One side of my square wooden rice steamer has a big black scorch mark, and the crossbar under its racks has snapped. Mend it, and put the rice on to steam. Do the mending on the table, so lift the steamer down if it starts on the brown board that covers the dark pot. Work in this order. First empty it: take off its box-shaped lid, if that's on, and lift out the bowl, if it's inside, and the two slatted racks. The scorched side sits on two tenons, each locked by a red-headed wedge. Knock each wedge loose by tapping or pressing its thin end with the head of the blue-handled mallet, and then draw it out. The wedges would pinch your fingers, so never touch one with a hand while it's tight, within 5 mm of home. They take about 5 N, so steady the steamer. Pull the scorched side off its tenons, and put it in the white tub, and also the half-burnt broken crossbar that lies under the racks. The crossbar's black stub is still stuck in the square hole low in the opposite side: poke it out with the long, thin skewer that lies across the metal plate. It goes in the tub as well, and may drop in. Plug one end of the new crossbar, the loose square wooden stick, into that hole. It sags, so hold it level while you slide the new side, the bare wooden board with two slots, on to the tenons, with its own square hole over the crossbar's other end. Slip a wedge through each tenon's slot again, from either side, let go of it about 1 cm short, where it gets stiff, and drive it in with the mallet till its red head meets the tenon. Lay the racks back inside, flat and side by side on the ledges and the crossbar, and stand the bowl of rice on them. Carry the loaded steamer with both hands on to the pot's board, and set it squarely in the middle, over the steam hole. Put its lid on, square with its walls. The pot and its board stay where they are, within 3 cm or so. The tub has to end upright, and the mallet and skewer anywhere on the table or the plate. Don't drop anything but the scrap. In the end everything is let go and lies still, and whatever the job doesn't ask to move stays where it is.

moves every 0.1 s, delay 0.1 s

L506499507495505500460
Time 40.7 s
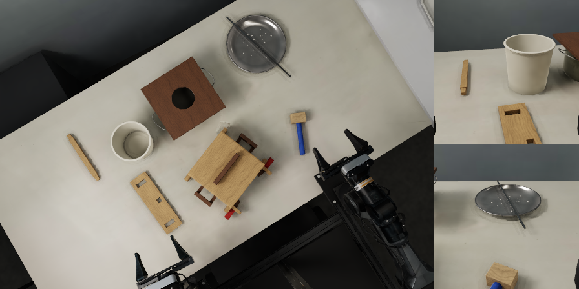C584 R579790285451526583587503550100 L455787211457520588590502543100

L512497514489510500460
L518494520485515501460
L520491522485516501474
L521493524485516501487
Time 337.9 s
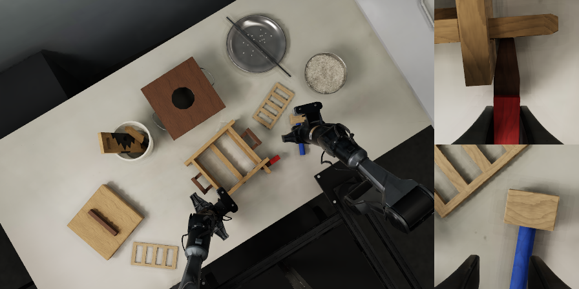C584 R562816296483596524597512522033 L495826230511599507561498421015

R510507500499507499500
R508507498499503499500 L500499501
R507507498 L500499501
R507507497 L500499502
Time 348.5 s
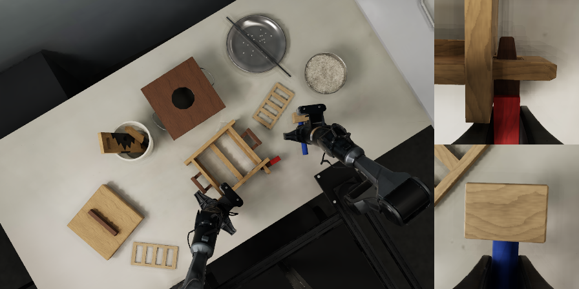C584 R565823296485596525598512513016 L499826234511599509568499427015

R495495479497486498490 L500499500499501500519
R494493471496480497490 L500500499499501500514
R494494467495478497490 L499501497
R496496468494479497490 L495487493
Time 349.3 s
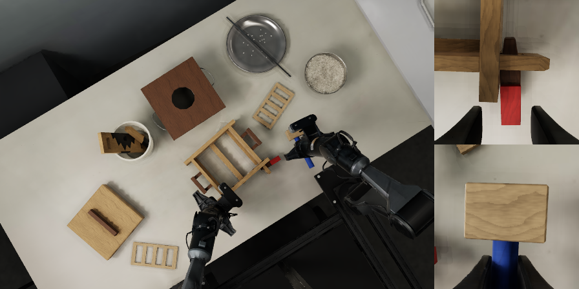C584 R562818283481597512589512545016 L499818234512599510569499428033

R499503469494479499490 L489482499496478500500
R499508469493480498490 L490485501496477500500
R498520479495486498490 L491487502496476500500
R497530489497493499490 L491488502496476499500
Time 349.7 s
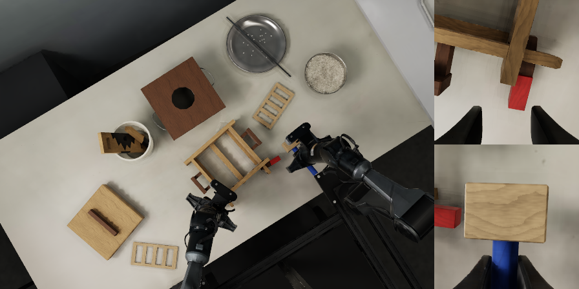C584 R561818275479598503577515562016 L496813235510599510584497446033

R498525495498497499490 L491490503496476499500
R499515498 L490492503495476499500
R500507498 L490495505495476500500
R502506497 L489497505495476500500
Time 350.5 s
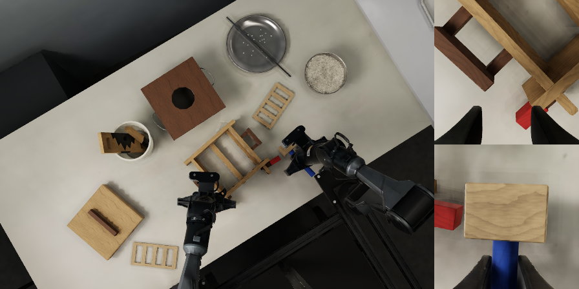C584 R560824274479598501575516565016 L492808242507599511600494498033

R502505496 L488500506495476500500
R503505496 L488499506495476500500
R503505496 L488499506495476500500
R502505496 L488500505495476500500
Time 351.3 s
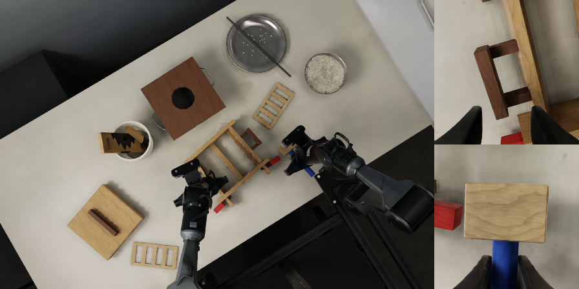C584 R560824274479598500575516565016 L488808250504599509589492545033

R502505496 L491500501496485501500
R502505496 L491500501496485501500
R502505496 L491500501496485500500
R503505496 L492500499496489500500
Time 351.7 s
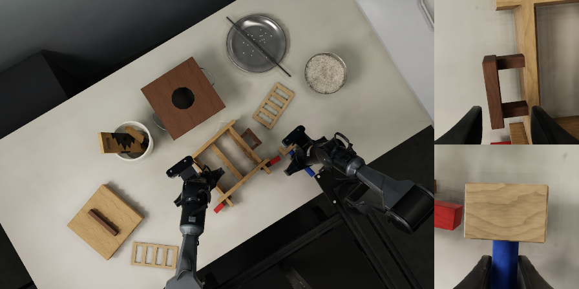C584 R560824274479598500575516565016 L487807252503600509580493560033

R502505497 L494500496496494501500
R502503498 L496501495497498501500
R501502498 L496501494497499501500
R501502498 L496501494
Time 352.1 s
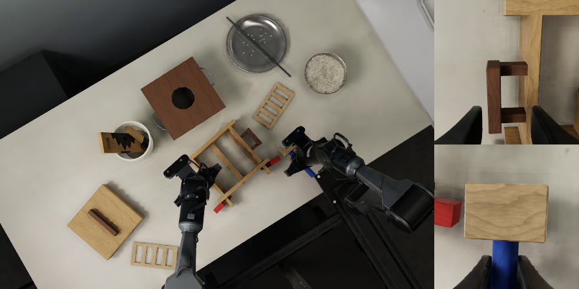C584 R560825273480598500575516565016 L486807253502600508575493566033

R501502498 L496501494497500501500
R501502499 L496501494497500501500
R501502499 L496501494
R501502499 L496501494
L496500494
L496500494
L497500495
L497500496
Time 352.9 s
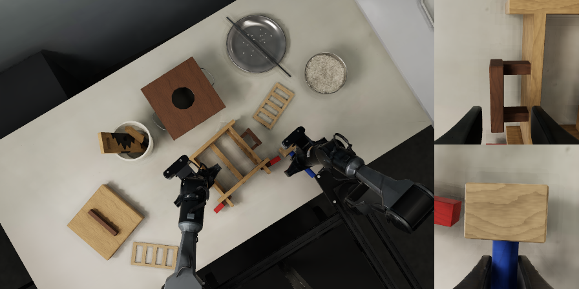C584 R561825273480598500575515565016 L486807253502600507575494566033

L498500496
L497500496
L497500496
L497500496
L497500496
L498500496
L498500497
L499500498
hold
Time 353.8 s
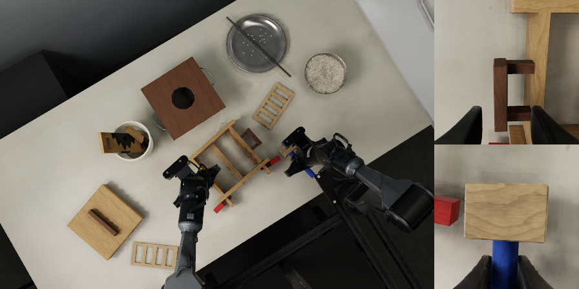C584 R561825273480598500575515565016 L485808252502600506575495566033

hold
L499511498498500500500
L499520498497500501500
L499526498496500501500
L499526498496500500500
L499521498
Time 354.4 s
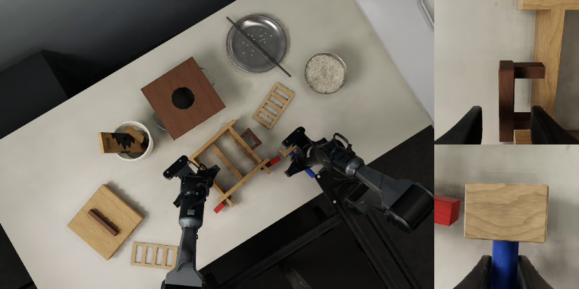C584 R561825273480598500575515565016 L485812251501600501575498566033

L500514499
L500512499
L501512499
L501513499
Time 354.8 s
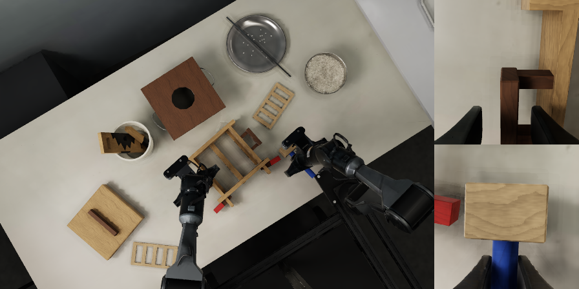C584 R561825273480598500575515565016 L484817251501600500575499567033

L501511499
L501509499
L501508499
L501507499499500500492
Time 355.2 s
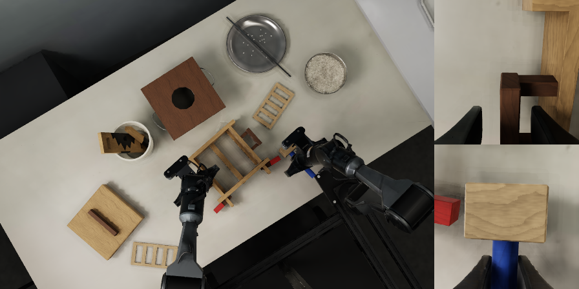C584 R561825273480598500575515565016 L484819251501600500574499567033

L501506498499500500492
L501505498499500500477
L501503499500500500480
L501503499500500500492
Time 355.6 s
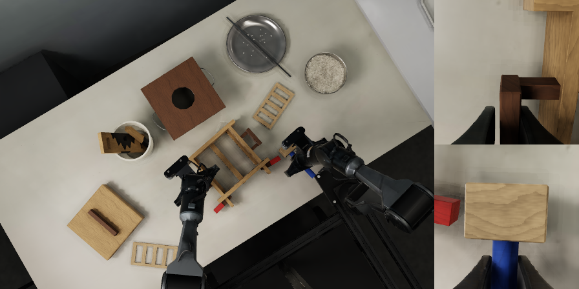C584 R561825273480598500575515565016 L484820251501600500574500567013

L501503498
L501503498
L500503498
L500502498
L500500499
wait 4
R492499494
R485499487
R480499483 L506500504
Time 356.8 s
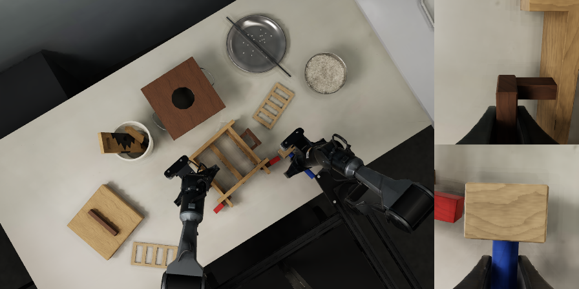C584 R560825271480598499574516566016 L484820251501600500575500567012

R478498484 L511500508
R475497482 L516500513
R472496480500497502490 L523501516
R476495485501495503490 L525501514502497496490
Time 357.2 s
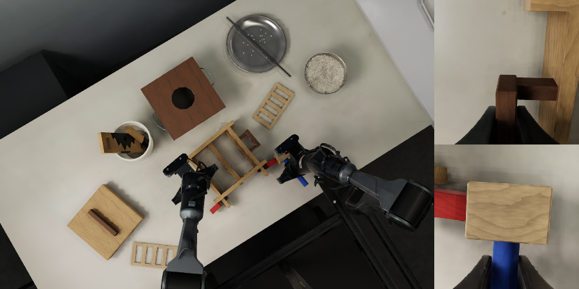C584 R556826267483598500579514560016 L482820252496600497577505564012

R480495490501493503490 L527500513503496495490
R482494494502491504490 L529501512504495493490
R482494495502490504490 L530501511504495493490
R483493495502490504490 L530501511504495493490
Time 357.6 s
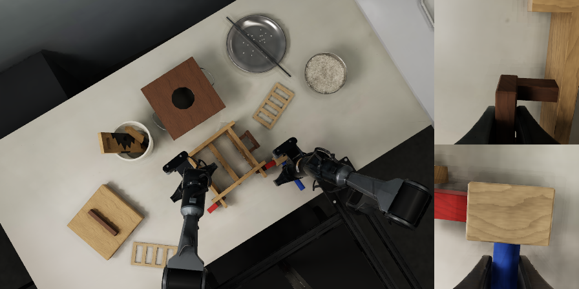C584 R555827265484599500581513557016 L481819253493600496578508563013

R483493495502490504490 L530501511504495493490
R495492504502490504490 L520502503504495493490
R507491513502490504490 L510502494504495493490
R512491516502492504490 L507502491504495493490
R514481504501496502490 L506501494503496495490
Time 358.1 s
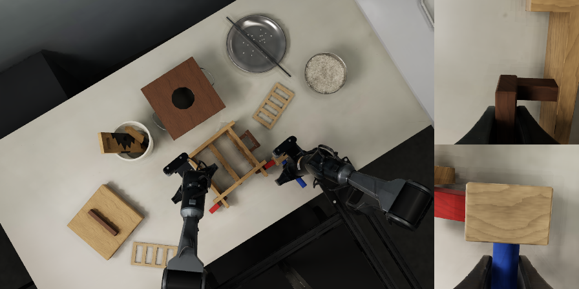C584 R555825267481598500576515563016 L482820252496600497577504564012

R514475492 L505501498501497497490
R512472486 L506500500501498497490
R508481491 L505500500500498498490
R500484492 L505500500
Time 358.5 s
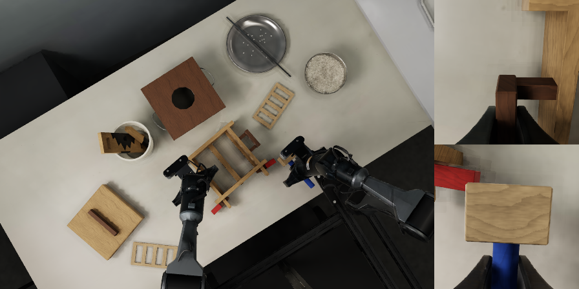C584 R559819265480598499575516564016 L483820251498600499576502565012

R494486492 L505500500500498498490
R492486491 L504500500500498498490
R492487493 L504500500500498498490
R494488495 L504500500500498498490
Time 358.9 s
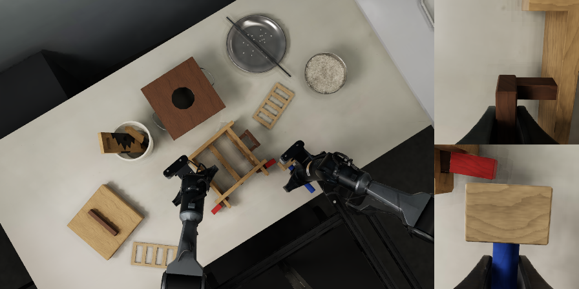C584 R558816261480598498574516565016 L483820251498600499576502565012

R494489496 L504500500500498498490
R495489496 L504500500500498498490
R495490497 L504500500500498498490
R495490497 L504500500500498498490
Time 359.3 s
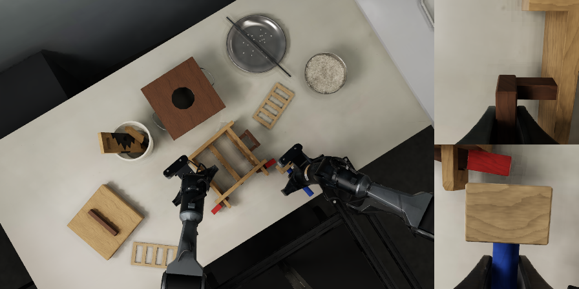C584 R556814259481598499575516565016 L483820251498600499576502565012

R496491499 L503500500
R497492501
R498494502
R499494502
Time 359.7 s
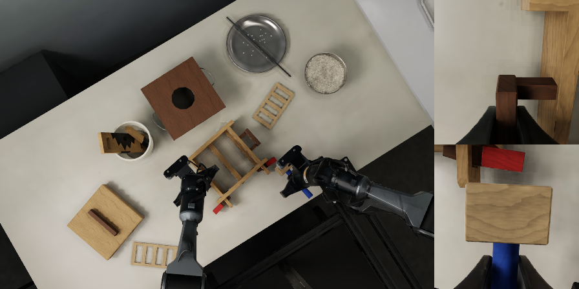C584 R556813258481598499575516564016 L484820251500600499575501567012

R499494502
R499495502
R499495503
R499495503
R499495503
R499495502
R499495502
R499495502
R499496502
R498496502
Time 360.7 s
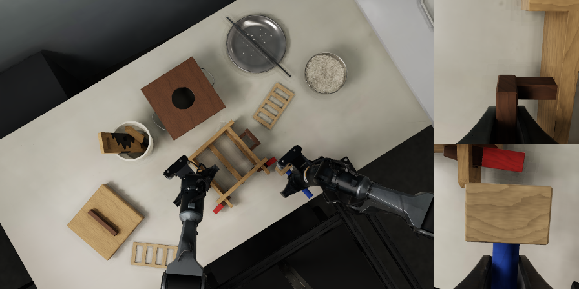C584 R555812258480598499575516565016 L484820251500600499575501567012

R498496502
R499496502
R499497502
R499497502
R499497502
R499497502
R499497502
R499497501
R500498500
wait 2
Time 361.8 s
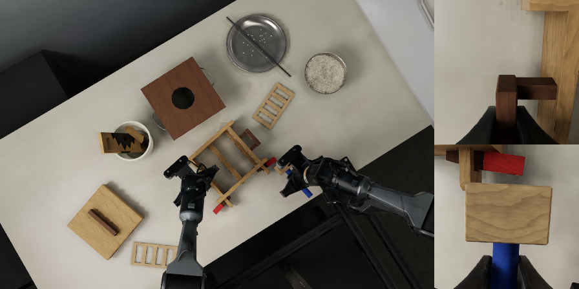C584 R555812258480598500575515564016 L484820251500600499575501567012

hold
R505501514
R511504528501501501490
R512505532
R509515524
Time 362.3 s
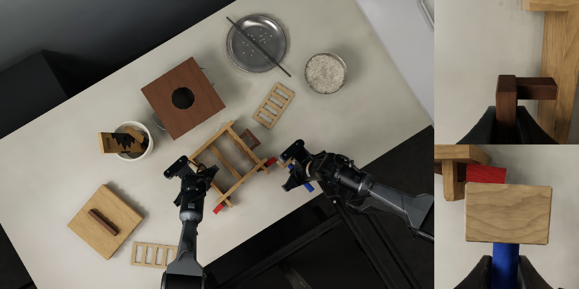C584 R557812264479598501576515564016 L484820251500600499575501567012

R505522515
R503525510499500500490
R502521507
R501518505
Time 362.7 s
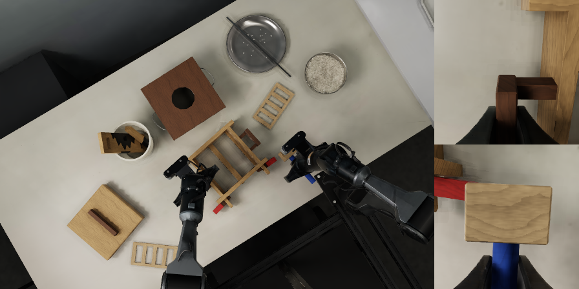C584 R559817269480598501575515565016 L484820251500600499574501567012

R500516503
R499514502
R499513501
R500513501
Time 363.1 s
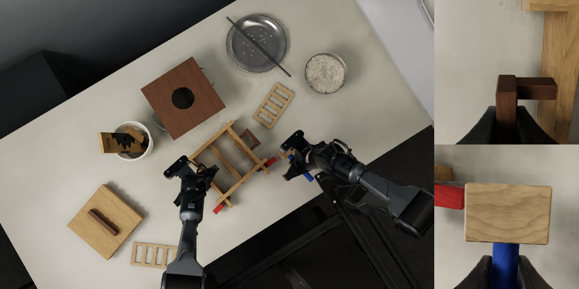C584 R558821270479598501575515565016 L484820251500600499574501567012

R500513501
R500512500
R501509500
R501507499
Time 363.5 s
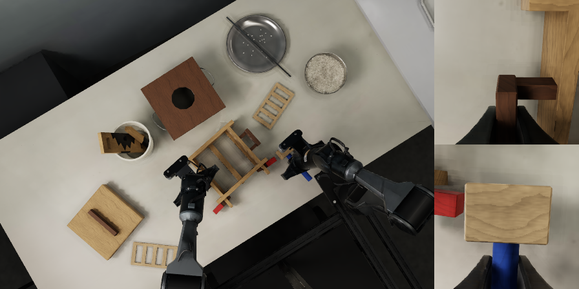C584 R558823271479598501575516564016 L484820251500600499574501567012

R502505499
R502505499
R502505499
R502505499
R502504499
R502504499
R502504499
R502504499
R502504499
R502504499
R502504499
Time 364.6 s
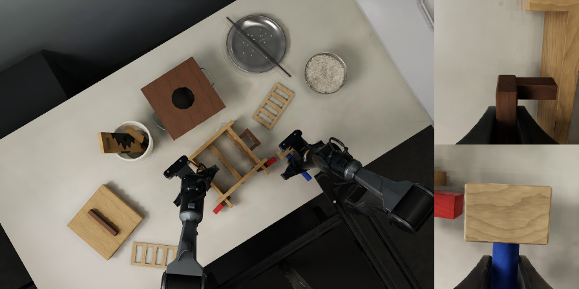C584 R558824271479598501575516564016 L484820251500600499574501567012

R502503499
hold
hold
hold
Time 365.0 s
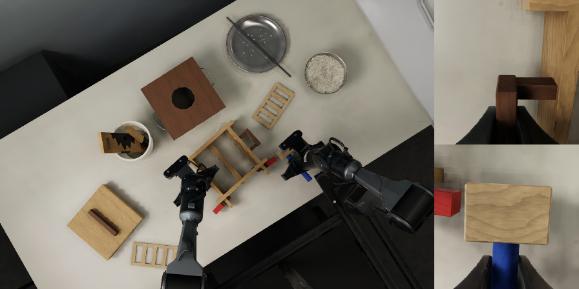C584 R558825271479598500575516564016 L484820251500600499574501567012

R493500495499500499490
R486500489
R480499484 L506500505
R477497485 L512500510
R475496485 L518500515
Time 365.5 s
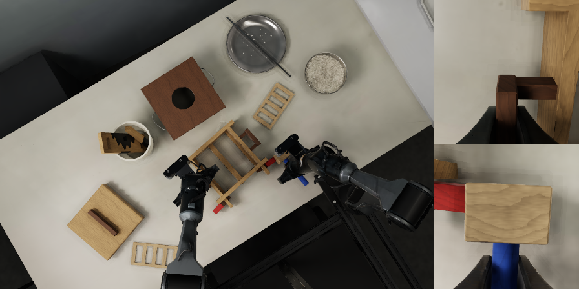C584 R555826267481598499577516562016 L484820251500600499575501566012

R474496482500497500490 L523500518
R476495484500494501490 L524501515502497498490
R478494488500492503490 L525501512503496496490
R479493491501490504490 L527502510504495495490
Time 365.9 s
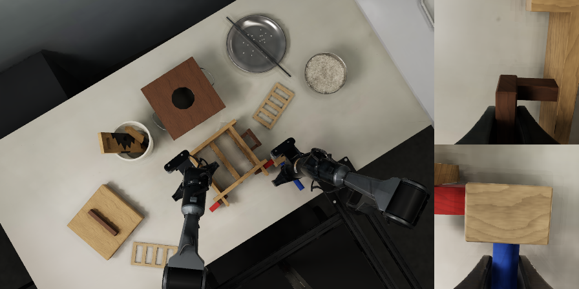C584 R554827265485599500581512557016 L482819254495600496578506563012

R479493492501490505490 L527501509504495495490
R479492492501490505490 L527501509504494494490
R480492492502490505490 L527501509504494494490
R486492497502490505490 L516501500504495495490
R493491502502490505490 L505502490504494495490
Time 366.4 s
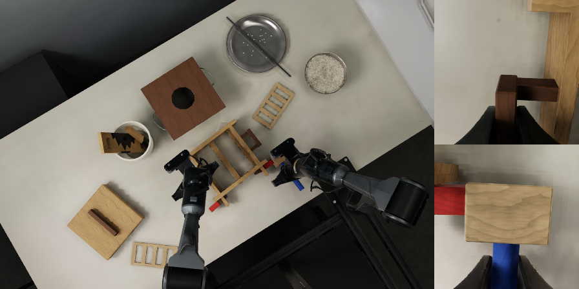C584 R554827264486599499581512557016 L482820254495600496578507563012

R496491504502490505490 L501502487504495495490
R503491509501494505490 L504500493503496495490
R511492514501497503490 L506500498501497497490
R514482503 L505500499500497498490
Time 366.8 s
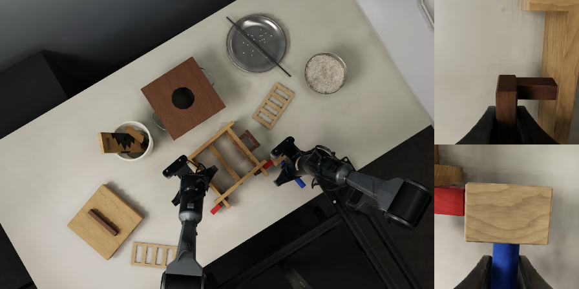C584 R554825267482598499576514563016 L483820251499600499576501565012

R514475490 L504500499
R513473483 L503500499
R509482488 L503500499
R500485490 L503500499
